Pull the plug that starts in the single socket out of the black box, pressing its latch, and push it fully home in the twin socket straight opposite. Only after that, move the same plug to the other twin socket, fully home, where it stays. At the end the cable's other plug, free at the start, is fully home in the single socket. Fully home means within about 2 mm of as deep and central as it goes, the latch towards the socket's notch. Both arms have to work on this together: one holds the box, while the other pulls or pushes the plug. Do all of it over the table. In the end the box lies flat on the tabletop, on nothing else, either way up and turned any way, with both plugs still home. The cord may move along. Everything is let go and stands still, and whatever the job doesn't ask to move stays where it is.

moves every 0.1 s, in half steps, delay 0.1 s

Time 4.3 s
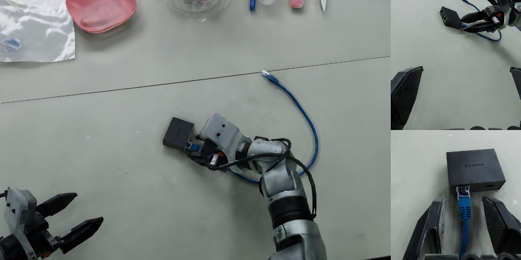C565 R499691329425555538546501589035e536653267 L457676296574528561566452442085e422666224

R494502502
R498500500500498500466
R498500500500498500466
R496500500500498500480
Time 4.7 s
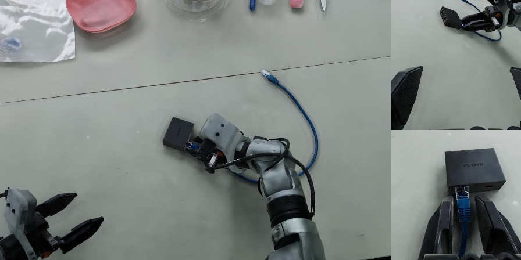C565 R499692329425555538546501589021e536653267 L457676296574528561566452442085e422666224

R496500500500500500491
R496500500500500500491
R494500498500498500491
R496494498 L502498502500500496491
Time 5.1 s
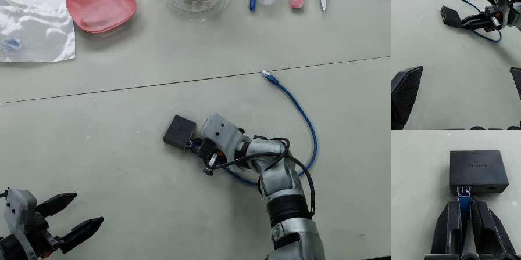C565 R499692329425555538546501589010e536652267 L457676296574528561566452442085e422666224

R496486498 L502494506501502492491
R490468495498498506491 L505486512501502484494
R487456491493498514491 L507478517504504476500
R473440482484498529491 L510470523505506464500
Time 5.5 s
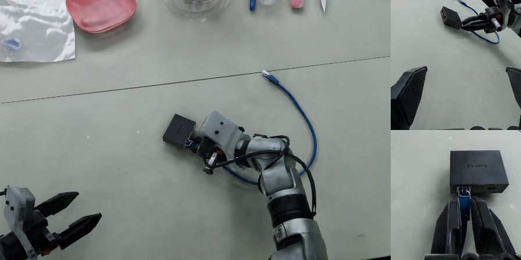C565 R499689329425555537545502589010e537652267 L457675297576524561563449442077e422666225

R464430475479496539491 L510466529505506458500
R452424466470494552491 L512462533506506452500
R445422460465494562491 L514460531504508450500
R439422453461492567491 L514458533504508448500
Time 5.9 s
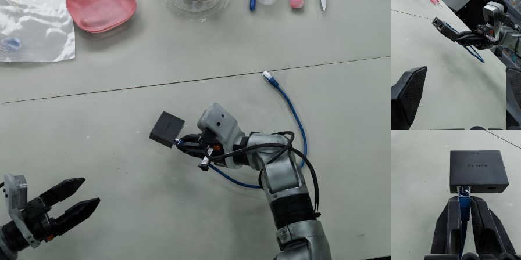C565 R493679325414541529541524588010e538653266 L459669302581503559547437438077e425667231

R434420451460490571491 L514458533504508448500
R435418453460490571491 L514460533506508448500
R439420453461492569491 L512460533506508450500
R449428458465492562491 L510464529505508456500
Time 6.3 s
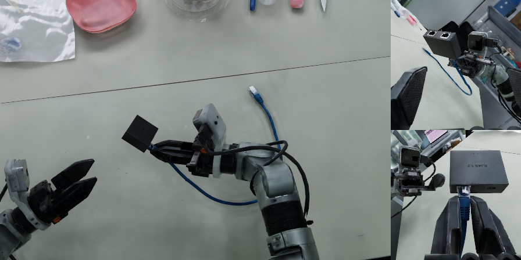C565 R481667317402510519521557580010e535656264 L461663308579477556524428435077e429668238

R457436463472494554491 L510468523505506462500
R468450473479494541491 L509476517504504472500
R475460480486496529491 L507478513504504480500
R487476489493496517491 L503482508503504488500
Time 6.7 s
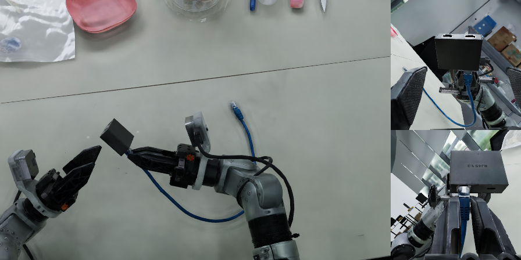C565 R475659312402487517502572570010e531661261 L462659312575461554509425434077e433668243

R493486491497498510491 L504486502502504494500
R496492494 L506488500
R496492494 L506488500
R496492494 L506488500
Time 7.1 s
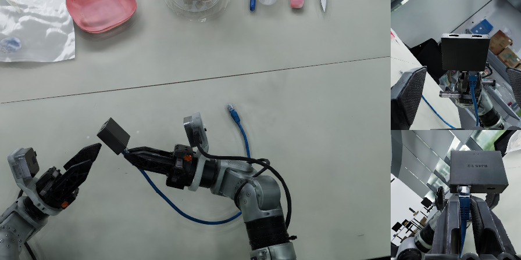C565 R474657311403482518499574568010e530661261 L462658313573458554506425434077e433668245

R496492494 L506488500
R496494494 L506488500
R496494494 L506488500
R496494496 L506488500
R496494496 L506488500
R496494496 L504490500
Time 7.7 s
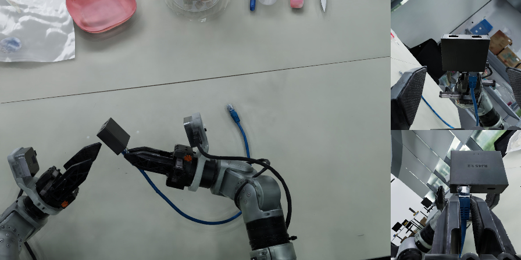C565 R474657311403482518499574568010e530661260 L462658313573458553505425434077e433668245

R496494494 L504494498
R496492494 L502496498
R496492494 L502498500
R496492494
R496494496
R496494496
R496494496
R496494496
R496494496
R496494496
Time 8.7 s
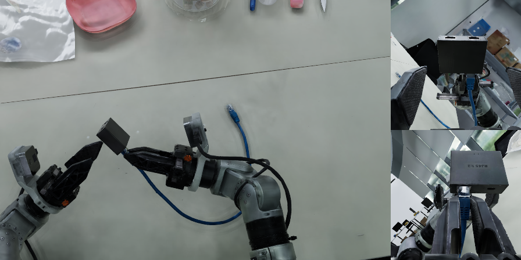C565 R473657311403482517498574568010e530661260 L462657313574457552504426433077e433667245

R498496496
R498496496
R498498496
R498498498
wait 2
R498498498 L508496505502500498500
R498498498 L513492511
L529486520
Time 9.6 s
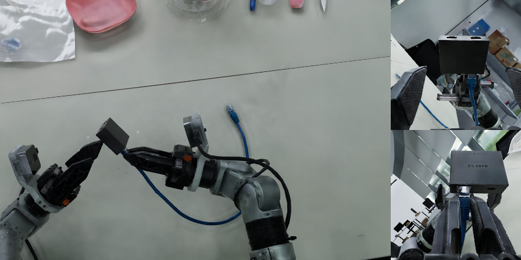C565 R473656311403481517497574568010e530662260 L463656313573456552504426432077e434667246

L538484527500498498500
L538484527
L532486525
L523492518
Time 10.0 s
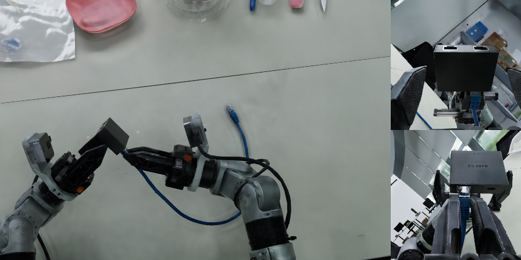C565 R473656311403480517497574567010e530662260 L469653318572454552503427432077e437667249

L517496511
L510500505
L506500502
L506500500500500500467
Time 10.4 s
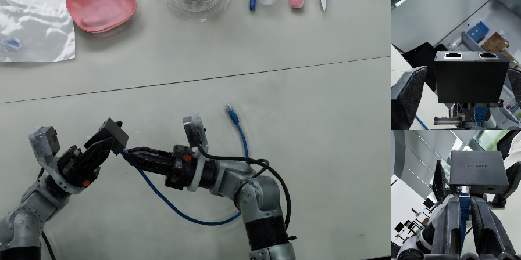C565 R473656311403480517497574567010e530662260 L471652319572455552503427432077e439666251

L504500500500500500467
L504500500500500500480
L504502500500500500489
L504502500500500500489
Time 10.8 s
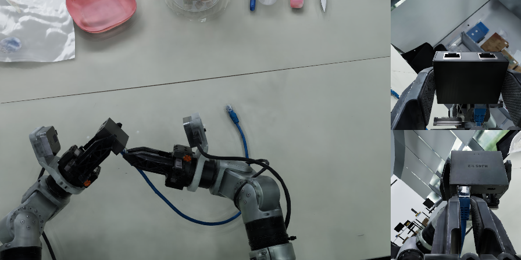C565 R473656311403480517497574567010e530662260 L471652319572454552503427432056e439666251

L504502500500500500489
R498500498500498500523 L504502500
R500500498500498500523 L504502500
R500502500500500500517
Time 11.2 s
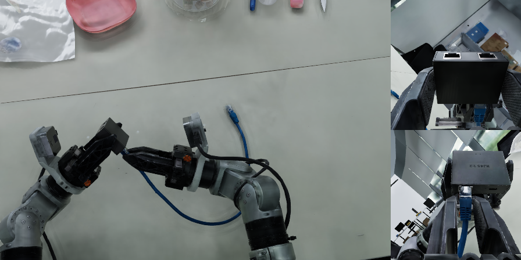C565 R473656310403480516496573568022e530662260 L471652319572454552503427432056e439666251

R500504502
R502504502
R502506504
R502506504
R502506504
R502506504
R502506504
R502506504
R502504502
R502504502
R502504502
R502504502
R502504502
R502504502
R502504502
R502504502
R502504502
hold
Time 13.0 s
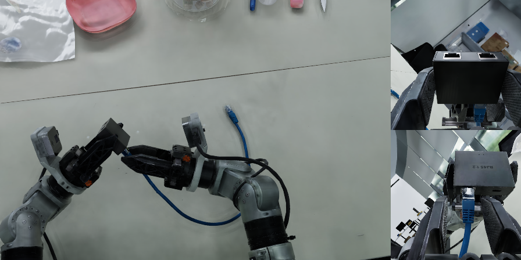C565 R473656310403479516495574568031e530661261 L471652319572454552503427432056e439666251

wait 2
R502504500 L500500500498500502490
R504504500500504496500 L500502500
R504506498509512491500 L498504502494500502490
R506506498515518485500 L496506502492500501490
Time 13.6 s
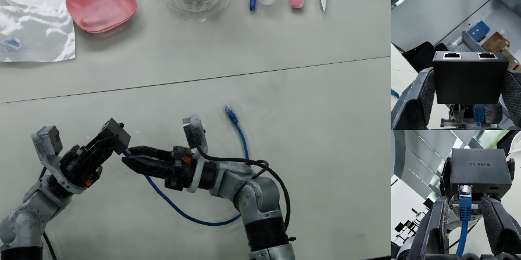C565 R473656310403480517497574567031e530662260 L472652319573455552504427432056e439666251

R506504500528528478500 L494508502488500501490
R504502502534534473500 L492508501488500501490
R504500504541540467500 L492508503488500501490
R502498506543542465500 L492508503488498501490
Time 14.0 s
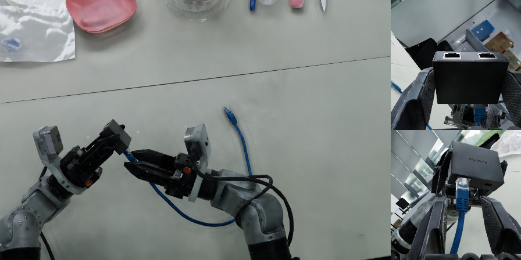C565 R475659310406491532520563576031e531666253 L472653320574460554504422437056e438666250

R500500504545540461500 L492510503488498501490
R498500504545538459500 L490508501488498501490
R498500504545536457500 L492510501488500501490
R496500502543536457500 L492508501488500501490
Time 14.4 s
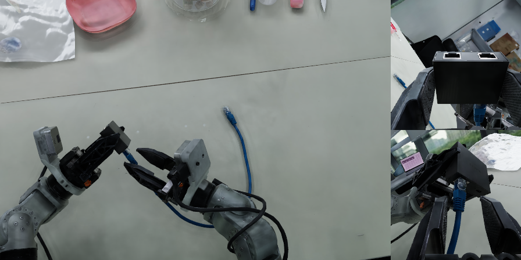C565 R475660311414500551547539580031e532669246 L472655320574465557506419442056e438666250

R496502502542536455500 L492510503486500501490
R494502500542534455500 L492508503486498501490
R494502500537530459500 L492506501488498501490
R494502498533526462500 L492504501490500501490
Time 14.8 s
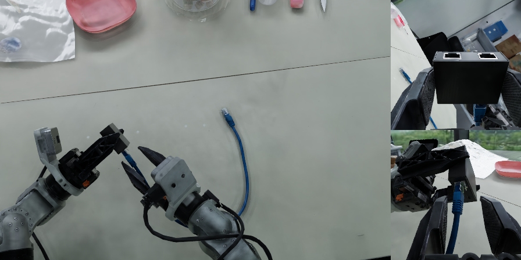C565 R475660312429507570570501571031e531670242 L471657321575472560507414450056e437666250

R498502498524520472500 L494504500492500499490
R498504498518514477500 L494504502494500500490
R500506498509508487500 L494498502
R500508498505504492500 L496498500
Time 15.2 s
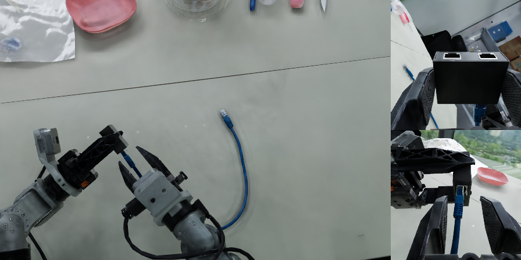C565 R474660312438507578576480562031e531670242 L471658321575475561509412454056e437666250

R500504498 L496496502
R500504498 L494494502
R502506498 L494496500
R502506498 L494494500
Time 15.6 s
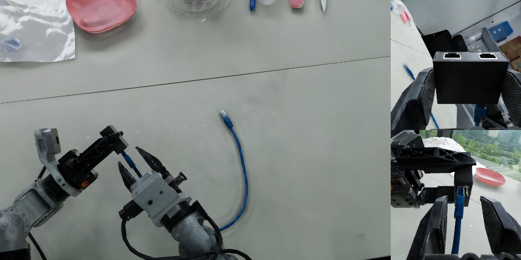C565 R474660312439506579576478561031e531670241 L471658321576476561509412454056e437666250

R502506498 L496494502
R500506498 L494496502
R500506498 L494496502
R500504500 L494496502
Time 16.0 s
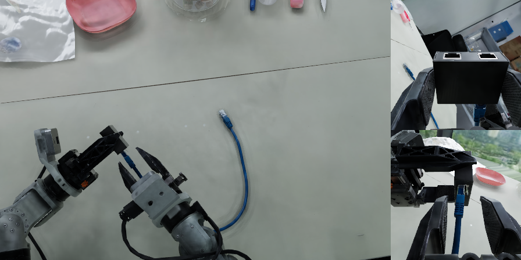C565 R474660312439506579576477561031e531670241 L471658321576476561509412454056e437666250

L494496502
L494496502
L494496502
L496496502
L498496502
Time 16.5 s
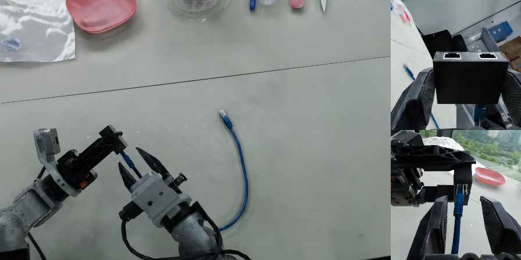C565 R474660312439506579576477561031e531670241 L470658321575476561508411454056e437666250

hold
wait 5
R498500502
R496498504498502500500
R491496507496502498500
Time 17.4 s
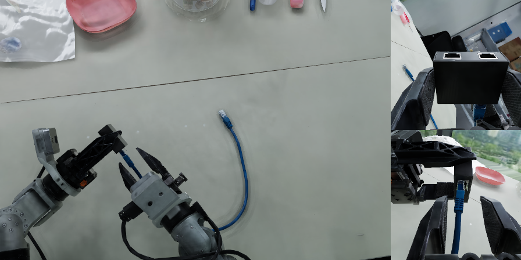C565 R474661312439507579576477561031e531670241 L470658321575475561508412454056e437666250

R487490509496504498500
R487488507
R490488505
R494492504
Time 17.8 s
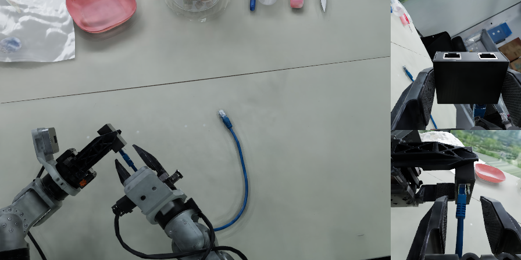C565 R473661313441510580577477560031e529670243 L470658321575475561508412454056e437666250

R494492502
R496494502
R496494502
R498494502500500500469
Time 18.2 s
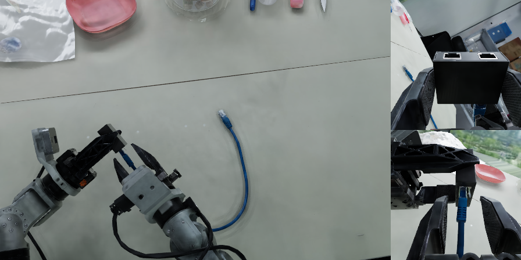C565 R472660313441510580577477560031e528670244 L470658321575475561508412454056e437666250

R498494500502500502469
R498492500502500502483
R498490500502500502494
R498492502502500502494
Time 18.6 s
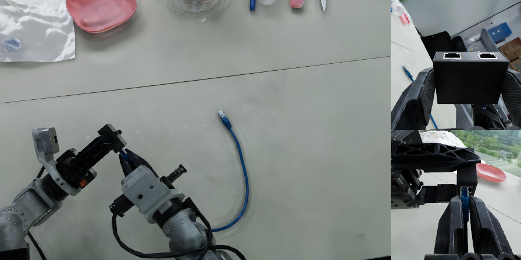C565 R472661313441511580577477560007e528670244 L470658321575475561508412454056e437666250

R498492502502500502494
R504498496500500500494 L496496502
R511504491498500498494 L494494504502498500490
R513508487496502498494 L490492505
R513510487494502496494 L485488511504492498490
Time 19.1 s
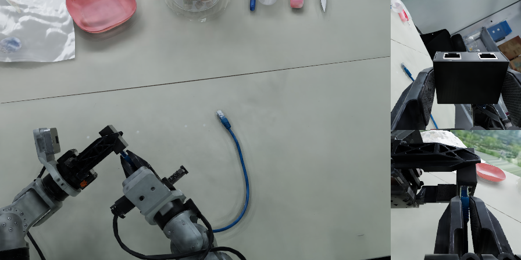C565 R473661312441511580577477560007e529670243 L471658321576475560507411454056e437666250

R513512489494502496494 L481488515504490498490
R513514489492502495494 L477486516506488500490
R511514491492500495494 L473486518508486501490
R511516491492502495494 L470484520508484501490
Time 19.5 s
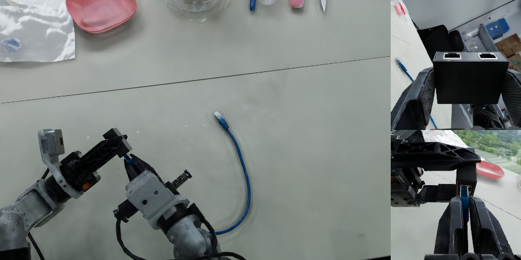C565 R474661311442513581577477559007e530670242 L472658319578475557504411455056e437666250

R511516493492502495494 L468484522508482501490
R511516493494502496495 L468486524508482503490
R509516493494500496495 L466486523508482503490
R508516495494500498495 L464486523508482501490
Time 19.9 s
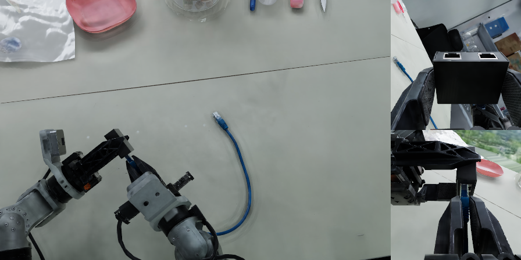C565 R475661310443514581578477559007e530670242 L473658319578475557504411455056e437666250

R506516496494500498495 L464486523508482501490
R506516496494500498495 L464486523508482503490
R506514496494502498495 L466484523508482503490
R506514498494502498495 L466486522508482503490
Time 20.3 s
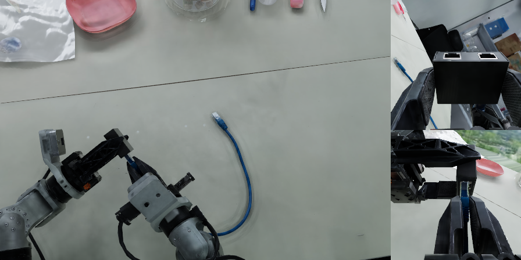C565 R475662310443515581577477559007e530670241 L472658320577475558505411455056e437666250

R504510498 L475486514506488500490
R500494500
R500494500
R498494500 L498500504
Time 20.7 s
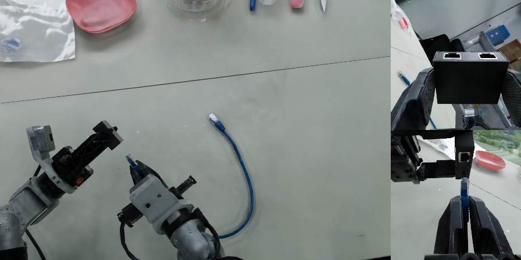C565 R476664310444519581577477559007e531671241 L468656322574473562508412453056e436666250

R498494500 L498500504
R498494500 L498500504
R498494500 L498500502
R498494500 L496502502
R498494500 L498502502
R498494500 L498500502
R500494500
R500494500
R500494500
R500496500
hold
R500496500
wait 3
R502498500502498502494 L502504498506498506490
R506500498504496504494 L504506496509496513490
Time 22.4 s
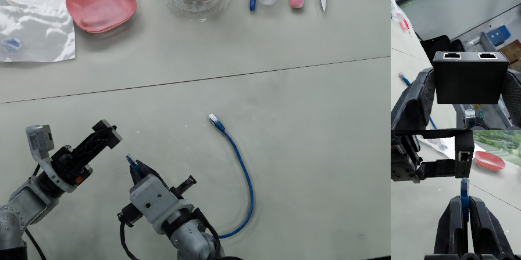C565 R476664310444518581577477559007e531670241 L468656322573473563509413452056e436666250

R512506495505490508494 L511514493522492528490
R516512495505488510494 L515518489529488538490
R518510495505488512494 L517518489540484551490
R516510497503488512494 L517512489546482556490
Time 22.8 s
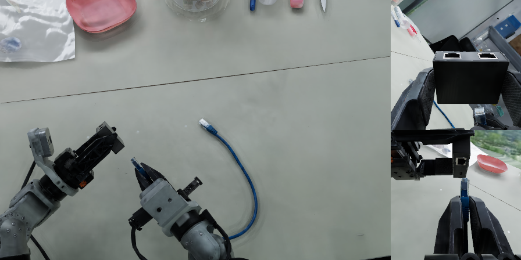C565 R478665309439513578575478562007e534670238 L469658321573477564525422443056e437667247

R516512497499490512494 L513510491551482562490
R516516499497492512494 L511508493553480562490
R514516499497492512494 L511508493553482564490
R514518501495494512494 L508508495555482564490
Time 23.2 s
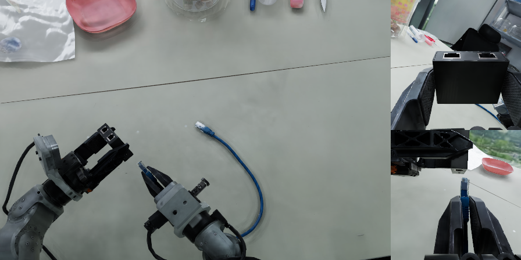C565 R481667308433509574572483567007e537670235 L471660320573483566554455429056e436669243

R512518501495494510494 L506510494553482568490
R510518501495494510494 L506512494553484568490
R506516500495494510494 L507512492553486570490
R506516500493494510494 L507512492553486568490
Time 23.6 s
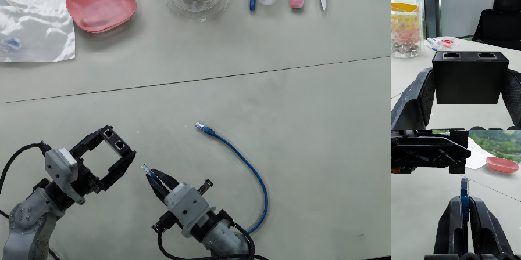C565 R482670308430507571570489570007e537670234 L472661319572490569569502428056e435670241

R506516498493494512494 L507512492553486570490
R504516498493494512494 L507512490551488568490
R502514498495494512494 L507512490551490570490
R500514498495494512494 L507512492549492570490
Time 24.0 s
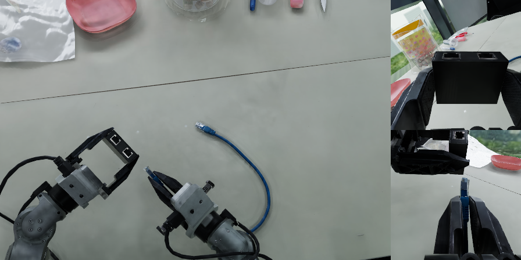C565 R482673308427505568568495573007e537670234 L473663318569496572564550441056e433669239

R500510498493496512494 L505512492549494572490
R498510498493496512494 L505514492549494572490
R496508498493496512494 L505512492549496572490
R496510498493494512494 L504512494547496572490
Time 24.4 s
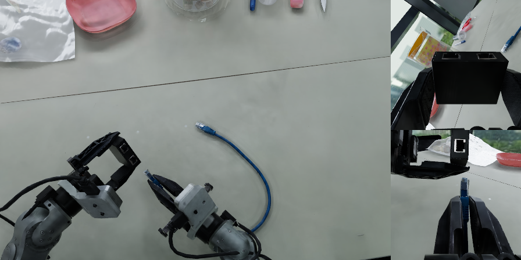C565 R482675307425503566566500575007e537670234 L474664317567503574541582460056e429668239

R496508498493494512494 L500512494547496572490
R496508498493494512494 L500510496547494572490
R496508498493496510494 L500508498545496568490
R496506498495496510494 L498508498543498565490
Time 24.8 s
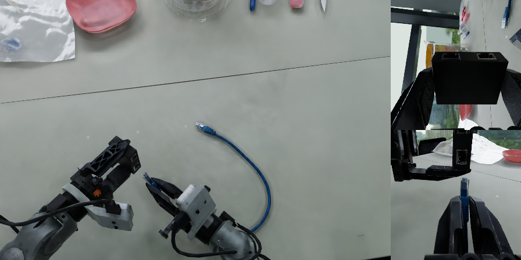C565 R481677306422501563563507577007e536670234 L475666316564510576497599489056e426666239

R496504496495496510494 L496508500539498563490
R494504496493496510494 L496504500537500561490
R494502498495496510494 L496502502532500551490
R494502500495498508494 L494502502527498544490
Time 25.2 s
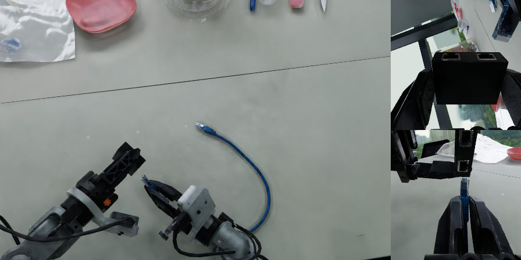C565 R480678306421500561561512579007e535670235 L476667315561516577462592511056e423664239

R494498502496498506494 L494502504518498527490
R494496504 L492498505513496517490
R494496504 L489498507508496507490
R494496504 L489496507506496504490
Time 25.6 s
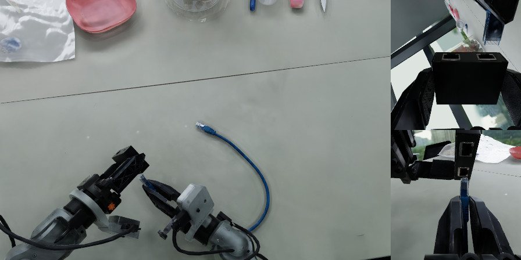C565 R480678306420499561560514579007e534671235 L476668314559518578449584519056e422663239

R496498502 L489496507
R496498500 L489496507
L489496507
L489496507
L489496507
L489496507
L492498505
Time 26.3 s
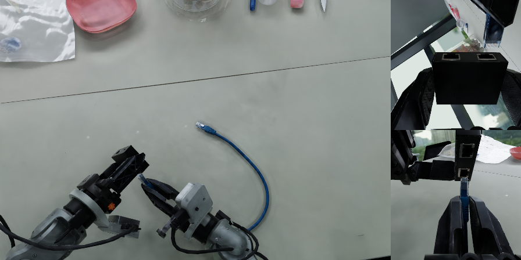C565 R479677306420499560560515579007e534671236 L476668314559518578448583520056e422663239

L492498505
L494498504
L496500502
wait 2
R498496500500500502494
R496494500498500504494
R494494502
